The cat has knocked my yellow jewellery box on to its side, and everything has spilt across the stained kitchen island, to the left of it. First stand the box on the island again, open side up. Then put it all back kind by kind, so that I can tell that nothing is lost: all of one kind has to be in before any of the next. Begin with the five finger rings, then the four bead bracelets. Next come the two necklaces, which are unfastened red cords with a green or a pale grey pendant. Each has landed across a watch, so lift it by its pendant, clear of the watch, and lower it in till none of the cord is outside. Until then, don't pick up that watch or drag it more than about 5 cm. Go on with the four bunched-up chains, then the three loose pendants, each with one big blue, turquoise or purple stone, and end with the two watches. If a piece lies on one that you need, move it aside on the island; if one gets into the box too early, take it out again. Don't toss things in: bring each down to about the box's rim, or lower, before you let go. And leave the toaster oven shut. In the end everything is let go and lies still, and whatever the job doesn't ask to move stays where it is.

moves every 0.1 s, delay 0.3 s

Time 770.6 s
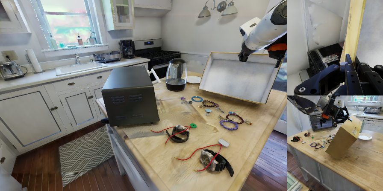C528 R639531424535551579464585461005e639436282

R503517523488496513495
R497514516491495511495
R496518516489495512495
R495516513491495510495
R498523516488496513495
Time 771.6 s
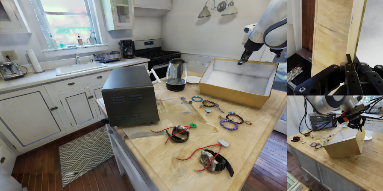C528 R652548437512585551440547435005e647443302

R503519524489497513495
R503521525489496514495
R500517523490496513495
R499516522492496513495
R497513520494496511495
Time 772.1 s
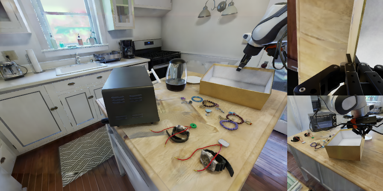C528 R657559441500593536434527430005e654450312

R495510519495496510495
R494507517496496509495
R492501515498496507495
R492498514500496507495
R492497513500496506495
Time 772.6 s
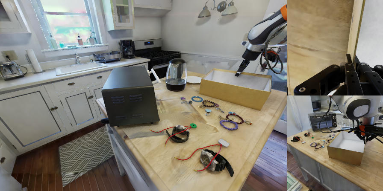C528 R660570445489597523432510428005e661459321

R492496513500496506495
R492497513501496506495
R493497513501496506495
R493500513501497507495
R493502513501497507495
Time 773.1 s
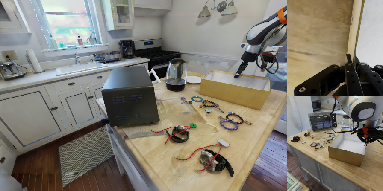C528 R660573446486597518432504427005e663463325

R493502512502497507495
R492502512502497506495
R492502511503497506539
R492502511503497505539
R492501511503497505537
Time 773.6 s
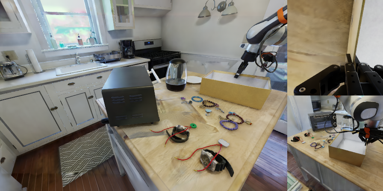C528 R661573447484597516432501427005e664465326

R494492514504498505527
R496484513505499504518
R498483509504499502508
R499488503
R499494498
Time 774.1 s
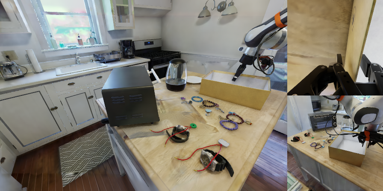C528 R659577448480597516433499425040e665468328

R499498495
R500499495
R500500495
R500500495
R500500495
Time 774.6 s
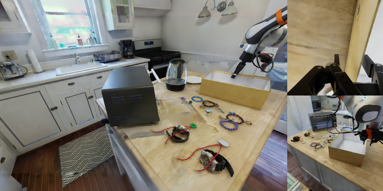C528 R659573451478596519434500425044e665467328

R501500496
R501500497
R502500499
R502501500
R502501500
hold
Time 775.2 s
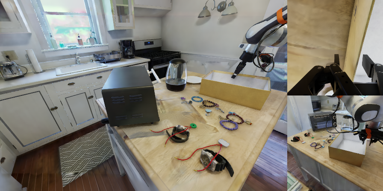C528 R658573450479596518434500424044e665467327

hold
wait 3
R495477496500499500500
R490454492500497499500
R479453481500492498500
R469461469499487497500
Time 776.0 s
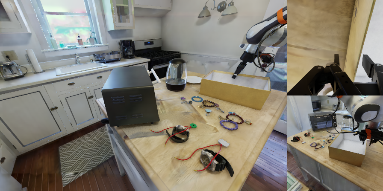C528 R659573449479596518434500425044e665466327

R463475461499483496500
R470489465499486497500
R471496464499486496489
R471499464500485496489
R467500463501483496493
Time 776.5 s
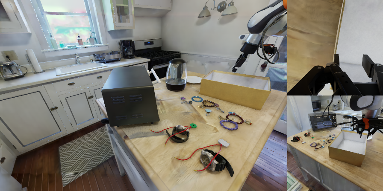C528 R650559443480596518444504417044e660456319

R472499470501486497500
R471498469502486497500
R470497468502485496500
R466497466502483496500
R471497471502486496500
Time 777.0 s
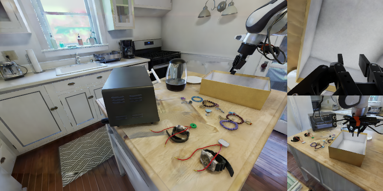C528 R640560432482597514457505410033e656450313

R470496471502486496500
R469496470503485496500
R465496467503483496500
R470496472502486497500
R469497472502485497500
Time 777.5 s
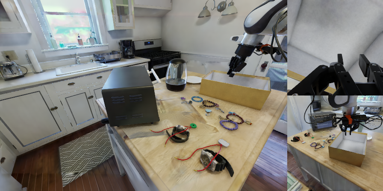C528 R630560421484598513474508404033e651445306

R468498471503484496500
R465499469503483496500
R470499474503486497500
R469500473503485497500
R468502473503484496500
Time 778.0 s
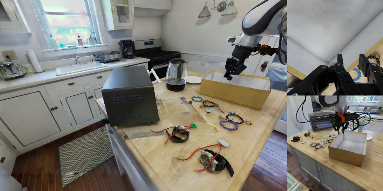C528 R619561410485598512491511401033e645441299

R464505470503483496500
R469504475503485497500
R468506475503485497500
R468507475503484497500
R465509472503483496500
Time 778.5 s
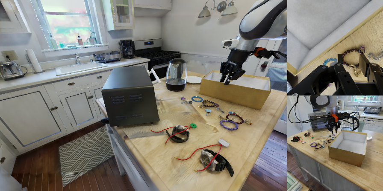C528 R608563399487599512509513401033e640439293

R469507477503485497500
R468508476503485497500
R467508476503483496500
R465510474503482496500
R469508479503484496500
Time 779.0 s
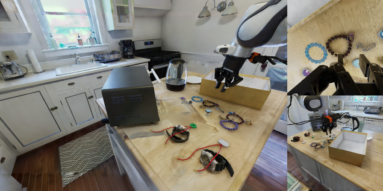C528 R598568389489599512526514405033e636438289

R472507481503485496500
R476505485503487496500
R478504488503488497500
R479503490503489497500
R481502492503490498500
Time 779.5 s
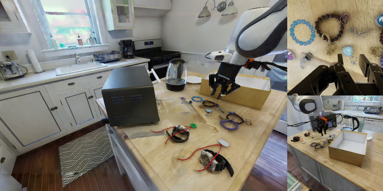C528 R588572379490599511542514410033e633438287

R482501494503492498500
R483500495502493498500
R484499496502493498500
R484499497502494499500
R483500497502494499500
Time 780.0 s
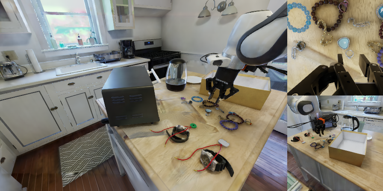C528 R584575374492599512551515415033e632438287

R485499498502495499500
R486499499502496499500
R488498501502497500500
R488497502
R489497502
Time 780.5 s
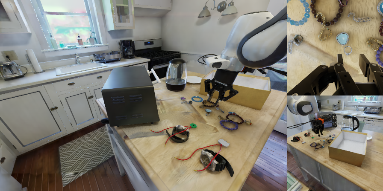C528 R582576372492599512554515417033e632438287

R489497502
R490497502
R493498503
R495498504
R498499504
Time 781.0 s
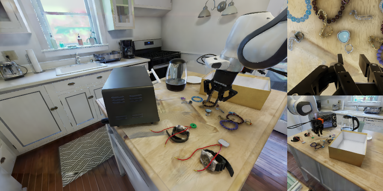C528 R581576372492599513556516419033e632438287

R499500502
hold
hold
hold
hold
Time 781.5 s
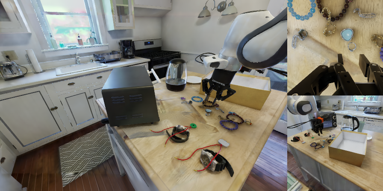C528 R579574373492599515556517419033e632438287

hold
hold
hold
hold
hold
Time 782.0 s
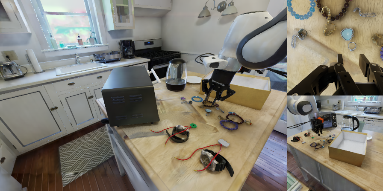C528 R579575372491599514556516419033e632438288

hold
R501515499497497497500
R501527499495495496500
R501535499493494496500
R500537501492495497500
R498528502494497499500
R495523501495498499500
R494519500496499498500
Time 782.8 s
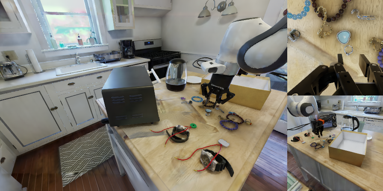C528 R581581372496599510561510421033e634439294

R495513499497500498500
R495511500
R497509500498500498500
R498509500
R498509500498500498500
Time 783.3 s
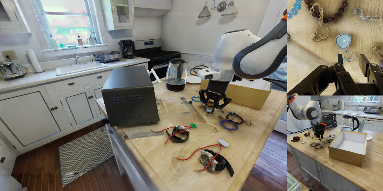C528 R580588372497600504562505422033e636444304

R498509499
R498509499
R498509499498500499500
R498508499
R498507500
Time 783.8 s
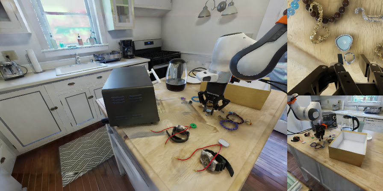C528 R580591372498600501562502422033e636445307

R498507500499499498500
R498506499
R498505499
R498505499
R498505499
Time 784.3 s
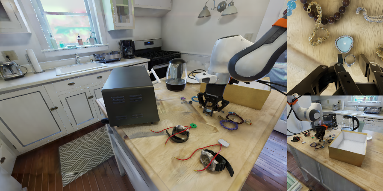C528 R580592372499600499562500422034e637446309

R499504499
R498503499
R499503499
R499503499
R499503498
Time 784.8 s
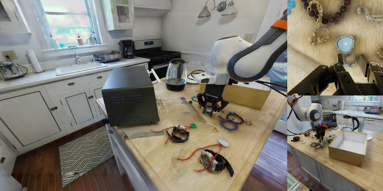C528 R580593372499600499562500422034e636447310

R500503498
R500503498
R501503497
R501503497
R501503497
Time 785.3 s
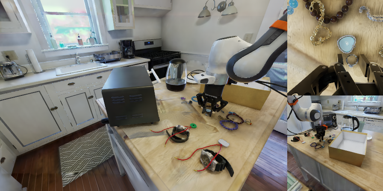C528 R580593373500600500563500422034e636447310

R501503497
R501503497
R501503497
R501501497
R501499497
R501499497
R501499497
R501499497500500500467
R501499497500500500467
R501500497500500500470
R502500496499500500480
R502500496499500500481
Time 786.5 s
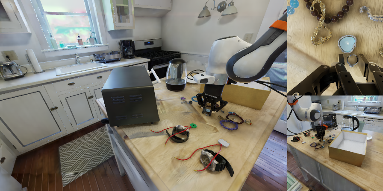C528 R580593373500600500563500422025e635447310

R502500496499500500481
R502500496
R502500496
R502500496
R501500497
R501481498505500503490
R500462499510500506490
R504444506513499507490
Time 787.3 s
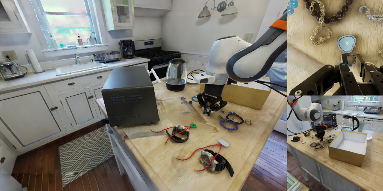C528 R580593373500600500562500422020e635446309

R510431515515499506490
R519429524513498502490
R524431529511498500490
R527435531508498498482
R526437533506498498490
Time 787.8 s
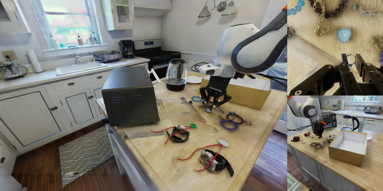C528 R580581372493600505561508421019e634441297

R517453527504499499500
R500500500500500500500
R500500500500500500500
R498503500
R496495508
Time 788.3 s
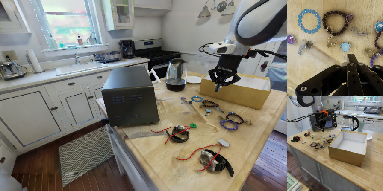C528 R588562379495599511561512422000e631436279

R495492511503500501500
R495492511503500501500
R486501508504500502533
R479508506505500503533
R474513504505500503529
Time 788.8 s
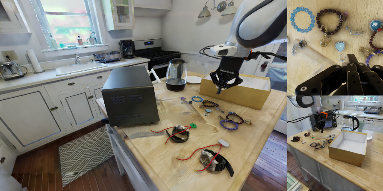C528 R589565376496600509561510422000e630436279

R478513503504500502520
R480512504504499502510
R481511506504499502500
R482510506504500502500
R482509506504500503500
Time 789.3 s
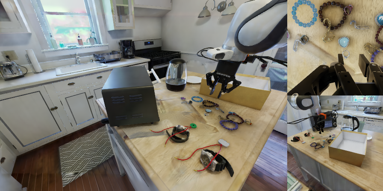C528 R585568375494599511561512422033e631437281

R483507506504500503500
R484506506504500502500
R485505505503500502500
R485505505503500502500
R486504506503499502500
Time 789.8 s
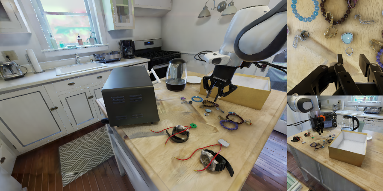C528 R581572374493599512562514422034e631437285

R488502507504499502500
R489501507503500502500
R491499507503500502500
R491499508503500502500
R492498508503500502500
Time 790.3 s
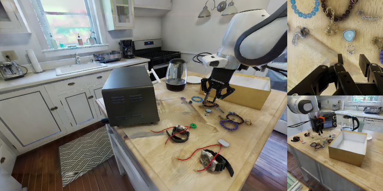C528 R579574374492599513562515423034e632438288

R492498508503500502500
R493499506
R495499504
R496499503
R497499502
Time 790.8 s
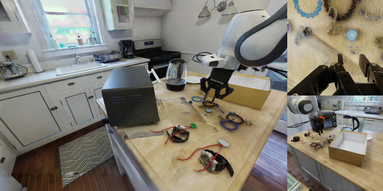C528 R578574375491599514562517423034e632438288

R498499502
R499499501
hold
hold
R502512497498500498500
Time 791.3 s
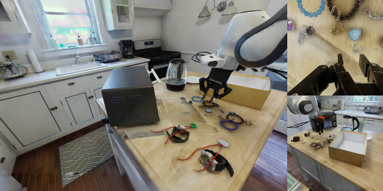C528 R577574375490598515561518423034e632438289

R503524494497500497500
R504534492493500496500
R505536493491500496500
R505532496491500496500
R504527499492501496500
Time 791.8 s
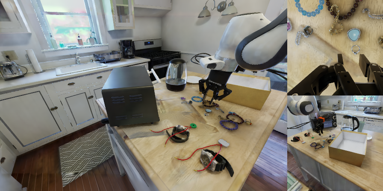C528 R577577374493599515562516423034e633439292

R503522501493501496500
R502515501495500497500
R502511501496500497500
R504509501497500497500
R505508501497500497500
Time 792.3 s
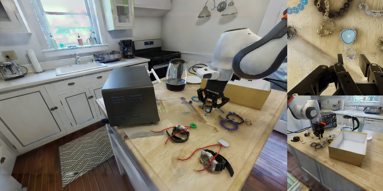C528 R577588372496600505562507422034e635443303

R505508501498500497500
R505507501498500497500
R505507501498500497500
R505507501497500497500
R505506501497500497500
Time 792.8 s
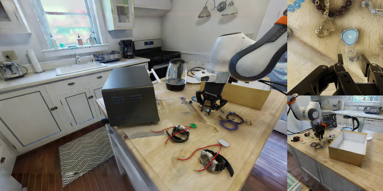C528 R577591372497600503563504422034e635445307

R505505501498500497500
R505505501498500497500
R505503500499500497500
R506502500499500497500
R506501501
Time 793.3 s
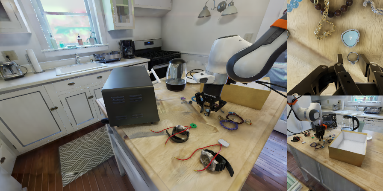C528 R577592372497600501563502422034e635447309

R506501501
R506501501
R505500501
R503500500
hold
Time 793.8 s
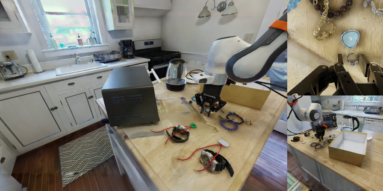C528 R578593372499600500563501422034e635447310

hold
hold
R500499500500500500467
R500499500500500500467
R501500499500500500470
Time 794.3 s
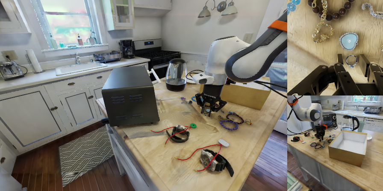C528 R578593373500600500563500422034e635447310

R501500499500500500481
R501500499500500500481
R501500499500500500481
hold
hold
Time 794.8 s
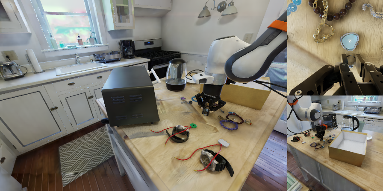C528 R578593373500600500563500422020e635447309

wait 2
R501481499505500503490
R501461500510500506490
R504444504513500507490
R511433506513499506490
R521432512511499503490
R527435517508499501490
R531439520505498499490
R531442521503498498490
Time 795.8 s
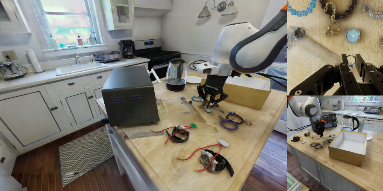C528 R577580375493599508561511421020e634441298

R521459515
R511475510
R503489504
R500496501
R500498501498499502490
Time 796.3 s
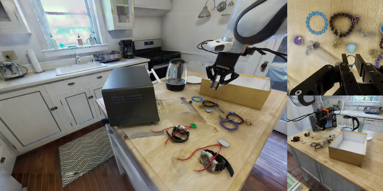C528 R587560382495599515561515422020e631436280

R499498501499499502490
R500497502
R499497502
R499498501
hold
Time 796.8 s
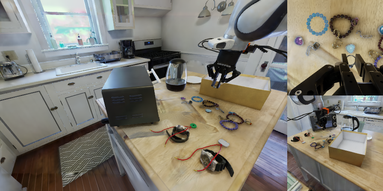C528 R587558383495599515561515423020e630436278

hold
hold
hold
hold
hold
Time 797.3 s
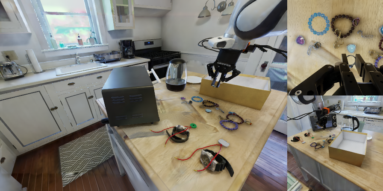C528 R587558383494599515562515423020e630436278

hold
R510500512500505500490
R520500523499509501490
R526501531499513501490
R529503538499515501490
R530506541499516501490
R528507541499516501490
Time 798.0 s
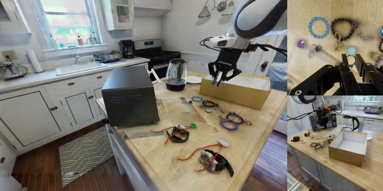C528 R590557386494599515559516421020e631436279

R528508542498516501490
R528508543498516501490
R527509542499516501490
R527509543499516501490
R528510543499516501490
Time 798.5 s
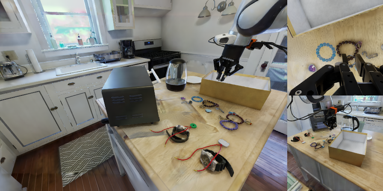C528 R602556398495599516542516411020e636437287

R528510542499516501490
R529513543499516501490
R529515543498517501490
R528517542498516500490
R524529538499516500490
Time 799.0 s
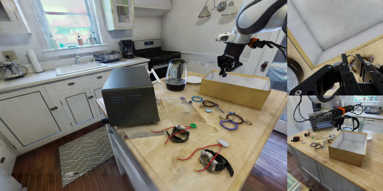C528 R613555412496599516524517404020e641441297

R520539534499516500490
R515546528499515500490
R507539522500511500490
R502536518500507499490
R499533513501505498490
